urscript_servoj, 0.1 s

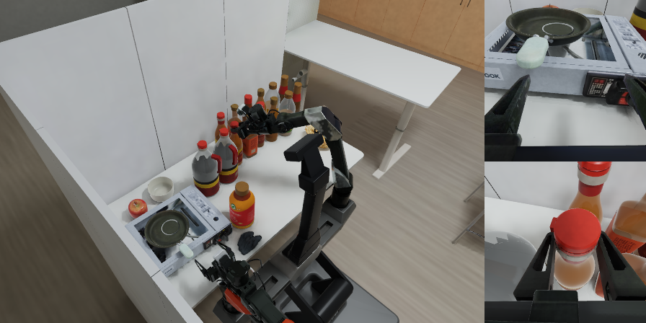R joints 33 108 -86 3 -20 9, 459 -110 221, 89 18 -43, 20 -98 1, 35. L joints -2 2 -2 5 1 -4, 128 334 109, 99 -2 -12, -1 -100 7, 92. Camera -372 650 1154, 50 -49 -71, -70 -72 0
servoj([0.5730, 1.8924, -1.5085, 0.0536, -0.3434, 0.1520]) # right
rq_move(157) # right
servoj([-0.0351, 0.0316, -0.0367, 0.0866, 0.0161, -0.0665]) # left
rq_move(0) # left

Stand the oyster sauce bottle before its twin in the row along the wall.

servoj([0.5626, 1.8912, -1.4845, 0.0117, -0.3419, 0.1544]) # right
rq_move(255) # right
